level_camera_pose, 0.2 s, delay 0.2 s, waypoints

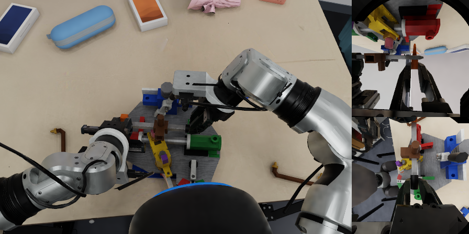R 34 519 251, -50 85 -18, 8 26 96, 17. L -102 510 259, 8 61 79, -100 2 8, 13. Camera 696, 0 89 46, 100 0 0
R508630313450585482508526596017 L474628315508561579400502508013

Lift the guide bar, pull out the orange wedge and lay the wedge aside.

R508630313450584482508525596000 L475622316508561579400502508000
